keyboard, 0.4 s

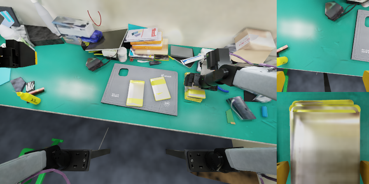R 307 500 290, 7 92 38, 98 0 -17, 84. L -344 240 219, 3 87 49, 100 -2 -2, 92. Camera 552, 0 90 43, 100 0 0

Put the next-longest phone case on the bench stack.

R> f1 x11
